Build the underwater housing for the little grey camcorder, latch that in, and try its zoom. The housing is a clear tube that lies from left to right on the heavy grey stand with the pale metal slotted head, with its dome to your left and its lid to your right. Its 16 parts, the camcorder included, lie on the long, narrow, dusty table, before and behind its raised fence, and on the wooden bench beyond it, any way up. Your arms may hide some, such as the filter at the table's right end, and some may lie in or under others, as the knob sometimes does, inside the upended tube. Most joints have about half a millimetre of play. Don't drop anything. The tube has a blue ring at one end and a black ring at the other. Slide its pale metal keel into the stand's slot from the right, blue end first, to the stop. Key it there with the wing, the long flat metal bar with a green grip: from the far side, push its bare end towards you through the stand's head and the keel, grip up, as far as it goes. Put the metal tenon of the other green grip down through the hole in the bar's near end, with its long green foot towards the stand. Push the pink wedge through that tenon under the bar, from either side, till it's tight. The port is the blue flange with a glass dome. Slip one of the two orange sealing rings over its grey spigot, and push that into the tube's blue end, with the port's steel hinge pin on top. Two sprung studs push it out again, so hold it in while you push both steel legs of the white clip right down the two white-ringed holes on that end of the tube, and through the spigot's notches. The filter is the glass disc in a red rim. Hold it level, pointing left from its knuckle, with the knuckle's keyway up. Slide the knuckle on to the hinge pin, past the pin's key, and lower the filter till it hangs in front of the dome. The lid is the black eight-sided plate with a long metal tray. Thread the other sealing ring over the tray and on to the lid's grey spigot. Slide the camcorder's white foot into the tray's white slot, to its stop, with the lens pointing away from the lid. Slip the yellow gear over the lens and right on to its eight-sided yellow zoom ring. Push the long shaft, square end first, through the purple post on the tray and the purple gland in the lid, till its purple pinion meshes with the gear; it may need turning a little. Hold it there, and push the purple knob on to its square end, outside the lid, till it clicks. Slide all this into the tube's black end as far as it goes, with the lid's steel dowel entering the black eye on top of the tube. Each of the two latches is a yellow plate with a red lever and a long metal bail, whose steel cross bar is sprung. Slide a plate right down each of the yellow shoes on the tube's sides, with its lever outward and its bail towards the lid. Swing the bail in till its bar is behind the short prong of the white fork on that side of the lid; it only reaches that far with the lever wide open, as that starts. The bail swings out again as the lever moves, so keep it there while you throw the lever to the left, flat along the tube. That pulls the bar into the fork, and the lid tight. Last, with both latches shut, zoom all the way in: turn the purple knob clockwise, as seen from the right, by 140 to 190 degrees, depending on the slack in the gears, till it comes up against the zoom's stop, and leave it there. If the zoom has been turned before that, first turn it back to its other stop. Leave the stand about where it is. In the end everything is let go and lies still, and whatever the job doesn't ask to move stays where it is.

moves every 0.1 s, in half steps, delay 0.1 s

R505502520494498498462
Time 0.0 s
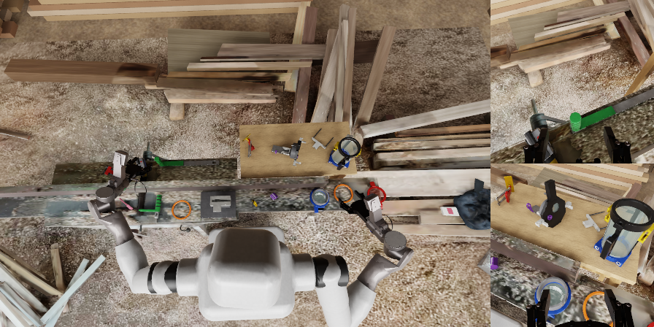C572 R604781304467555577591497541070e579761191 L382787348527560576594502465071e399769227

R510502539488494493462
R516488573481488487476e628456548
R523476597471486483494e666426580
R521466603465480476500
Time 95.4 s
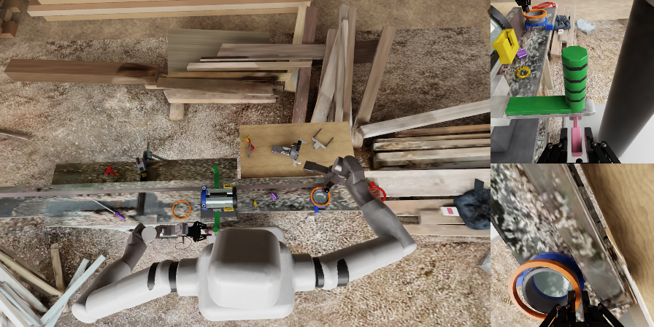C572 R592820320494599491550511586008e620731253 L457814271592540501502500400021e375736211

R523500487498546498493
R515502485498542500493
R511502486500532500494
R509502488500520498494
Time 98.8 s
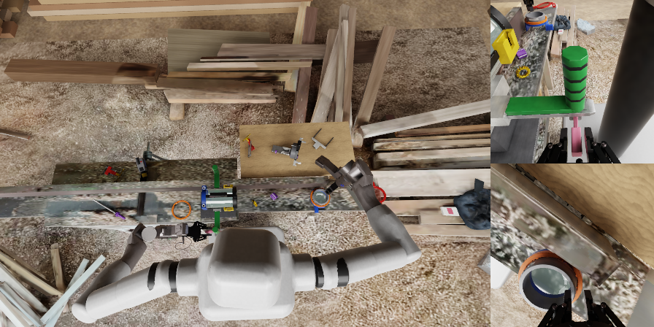C572 R596821317490599493579512560016e622730248 L457814271592540501502500400021e375736211

hold
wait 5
R498486498500496500500
R498470494500492500500
R495474484504470498515
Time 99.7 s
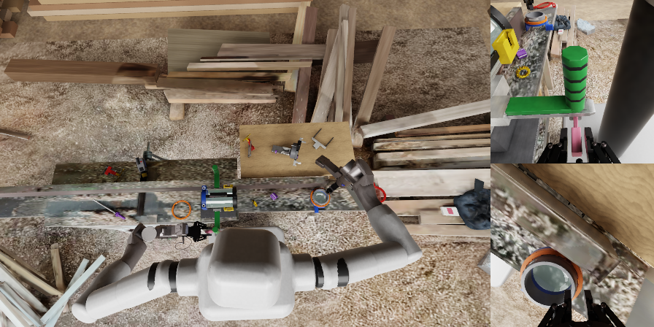C572 R596818317490599493578513561016e622729248 L457814271592540501502500400021e375736211

R491484474506450496515
R488482465506440496509
R488474467506436498500
R488474467506434496500
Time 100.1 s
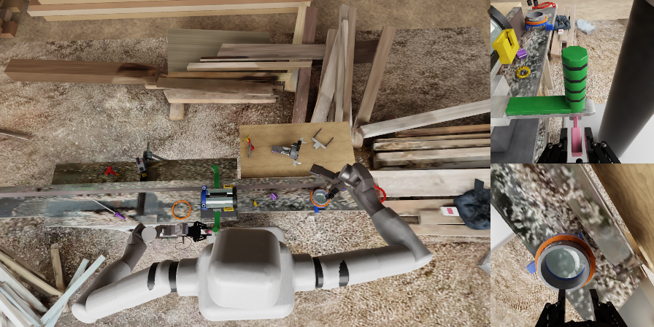C572 R594814312494600495551508586030e625721245 L457814271592540501502500400021e375736211

R487478469508434496500
R482490467506436496500
R482504463504440496500
R480514463502454498500
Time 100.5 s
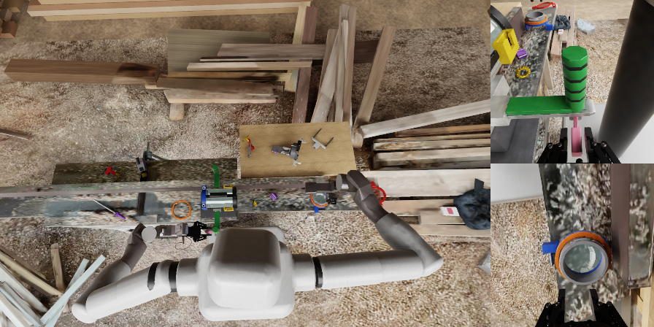C572 R592810307499600499504501600030e626714241 L457814271592540501502500400021e375736211

R485518471502466498500
R491514484500482500500
R494506490
hold
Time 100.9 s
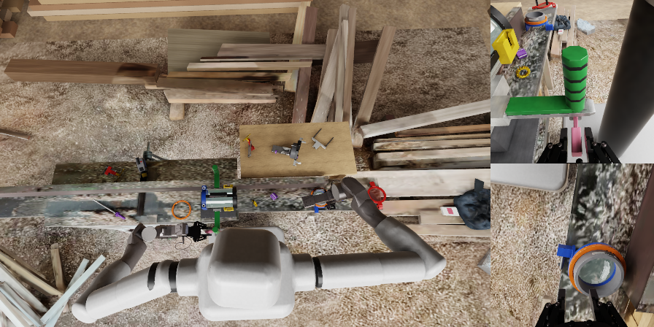C572 R589813302500600500484500599030e627712239 L457814271592540501502500400021e375736211

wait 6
R500518502
R502536502
R500550500
R500554498
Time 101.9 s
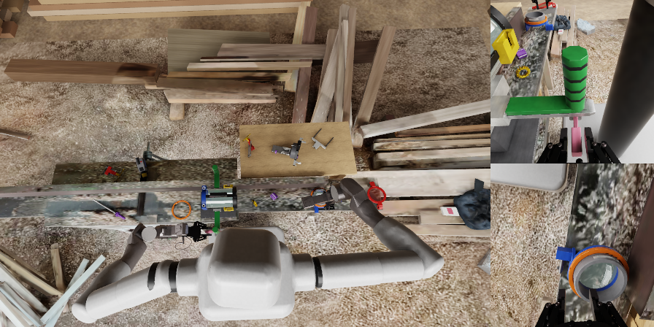C572 R589817302500600500484500599030e626714240 L457814271592540501502500400021e375736211

R498542498
R500528498
R500514502500500498470
R500506500500500498470
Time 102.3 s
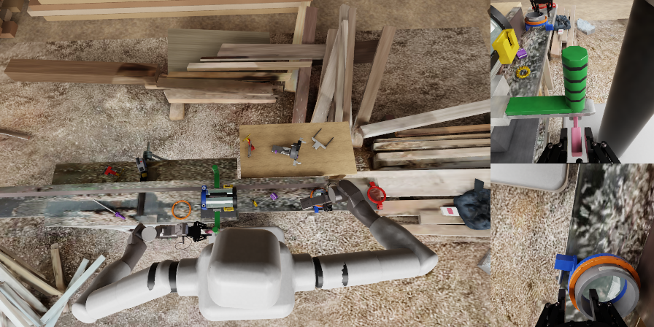C572 R589825302500600500484500599024e626718242 L457814271592540501502500400021e375736211

R498500500500500500483
R500500500500500500494
R500500500500500500494
R498500500500500500494
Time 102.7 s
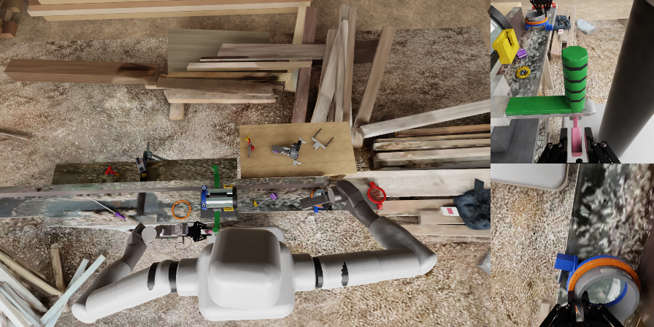C572 R589825302501600500484500599007e626718242 L457814271592540501502500400021e374735211

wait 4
R500476500 L480492499
R500452500 L460484500
R494434500498506504494 L445472509488492497500
R486428495496512508494 L441460517476484493500
R459432484491524518494 L451450530467474484500
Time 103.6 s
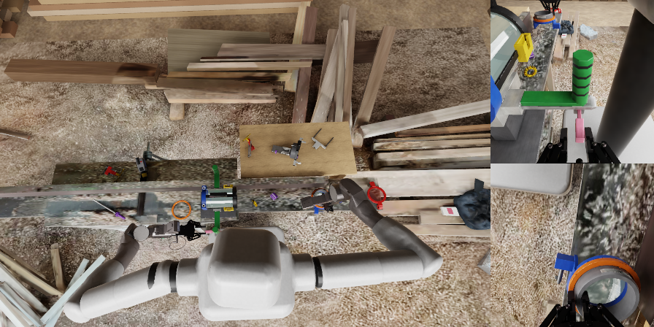C572 R587816300498600496487503599007e626714240 L449808273593536504507494400021e372729213

R433436473485536527494 L462442540459466478500
R411432480482538533494 L472442545459466472495
R400426491482536533494 L478442547459466470500
R392424507486530533494 L481446553462466466500
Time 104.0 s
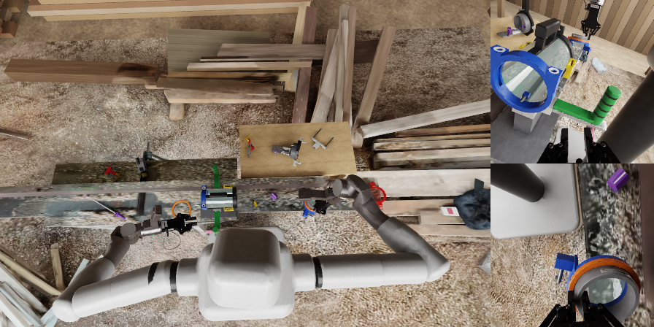C572 R571802294474596487512517598007e627710238 L442795283596521520526463411018e369722215

R389426517490526536494 L485446555466466462500
R389426527492522536494 L487450561468468456500
R390426531492518532494 L489452566468472452500
R388426537494514532494 L493460572472474451500
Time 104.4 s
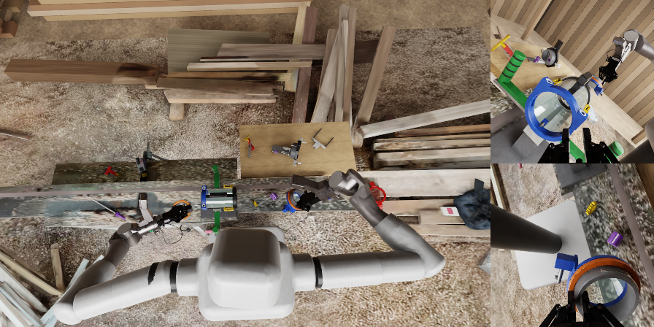C572 R548788296449584485525531592007e626714241 L439783296592500540529432433017e370724213

R390426541496512534494 L498460578479476447500
R390428545498508532494e472586549 L504466580483478445500
R392430547499504528494e459598558 L506470582487480445500
R382430540497502530494 L505480564492486458500
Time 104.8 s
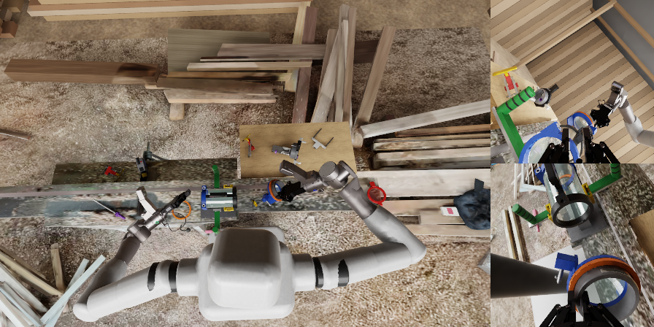C572 R526773304431571487524540588007e622727250 L438776312578475557509414450017e376738212

R382434542499500528494 L506488548495490470500
R378434540499496526494 L501494526499494484500
R376440534497494522494 L502498506
R371448526495494522494
